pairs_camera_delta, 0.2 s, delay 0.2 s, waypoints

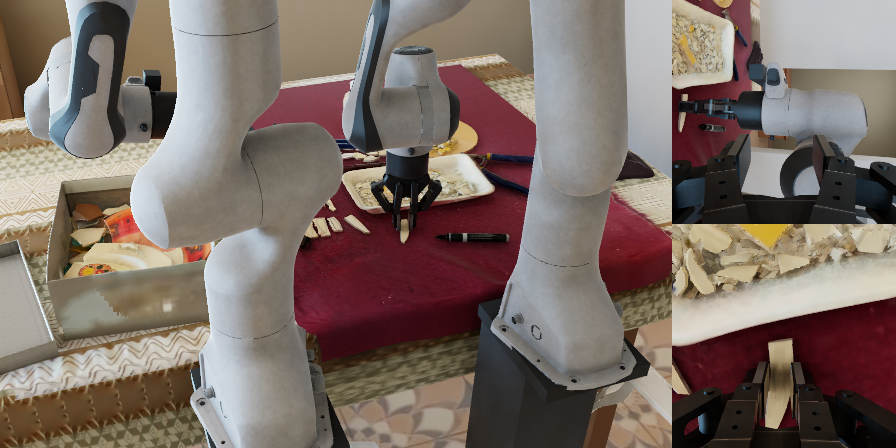R 127 -8 1441, 1 83 55, 100 -3 2, 15. L -148 -175 1270, 93 -3 36, 16 -85 -50, 42. Camera 807, 0 -84 -55

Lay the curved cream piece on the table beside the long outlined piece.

R: position x=-8 y=-9 z=-11 rotation rx=+0.1 ry=-0.2 rz=+0.2 grip=-15 | L: position x=+1 y=+0 z=+0 rotation rx=-0.2 ry=-0.1 rz=+0.2 grip=+1
